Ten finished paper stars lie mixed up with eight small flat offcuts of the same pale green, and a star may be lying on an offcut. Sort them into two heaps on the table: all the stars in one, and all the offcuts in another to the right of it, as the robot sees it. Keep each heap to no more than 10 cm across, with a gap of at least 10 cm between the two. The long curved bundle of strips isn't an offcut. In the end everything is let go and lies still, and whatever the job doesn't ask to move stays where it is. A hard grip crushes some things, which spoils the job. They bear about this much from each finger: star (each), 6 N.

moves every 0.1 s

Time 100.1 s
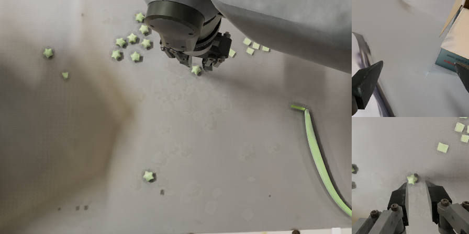C577 R492705317499600501597501475024e559587274 L307649295541560569586499450088e335606174

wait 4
R497504501
R496508500
R497510499
R499511499
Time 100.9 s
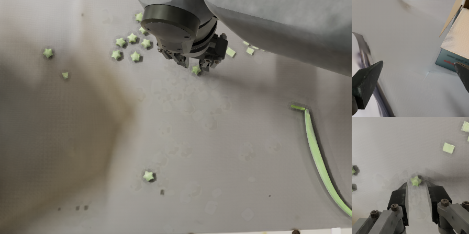C577 R491708317499600501597501475024e558588274 L307649295541560569586499450088e335606174

R500509499e498511496
R500506499e499511495
R499503499499500500495
R501501500500500500495
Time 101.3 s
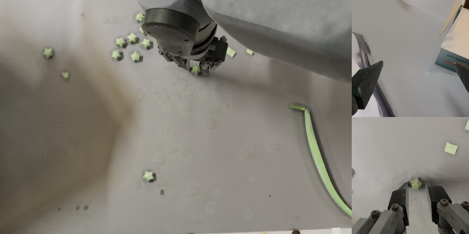C577 R491710317499600501597501475023e558591273 L307649295541560569586499450088e335606174

R500501500500500500495
R500501499500500500495
R500500499500500500495
R500500499500500500495
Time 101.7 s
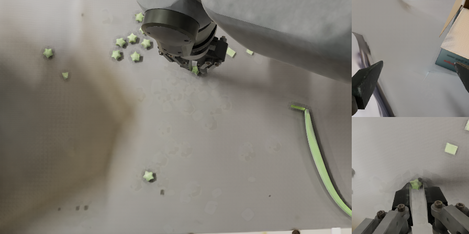C577 R491710317499600501597501475017e558591273 L307649295541560569586499450088e335606174

hold
hold
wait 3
R500497500
R500493500
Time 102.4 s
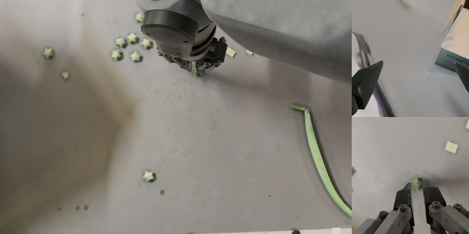C577 R491710317499600501597501475015e558591273 L307649295541560569586499450088e335606174

R501487501
R500481503
R500486503e505500495
R499494503e502503496
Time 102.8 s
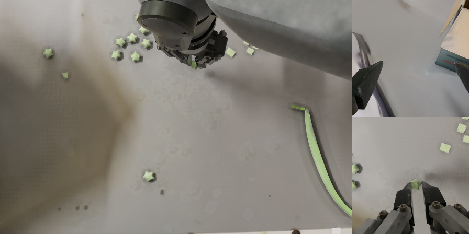C577 R491704317499600502597501475015e559590273 L307649295541560569586499450088e335606174

R499499500
hold
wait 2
R492499506
R484498512
